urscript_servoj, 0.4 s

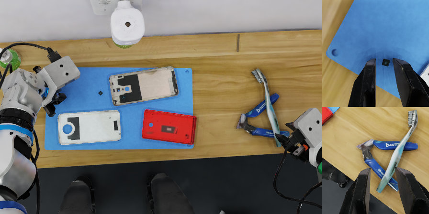R joints 3 -53 -10 14 14 17 59, 236 -298 90, 48 43 -77, 65 -76 -2, 29. L joints -59 28 -50 66 -6 21 -50, 322 182 14, 15 -24 -96, -81 -58 2, 20. Camera 144 9 864, 18 -6 -98, 1 -100 6
servoj([0.0591, -0.9170, -0.1768, 0.2416, 0.2420, 0.3007, 1.0223]) # right
rq_move(162) # right
servoj([-1.0382, 0.4822, -0.8757, 1.1518, -0.1099, 0.3588, -0.8736]) # left
rq_move(191) # left

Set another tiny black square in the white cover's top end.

rq_move(160) # right
servoj([-1.0430, 0.4682, -0.8782, 1.1897, -0.1089, 0.3377, -0.8743]) # left
rq_move(255) # left
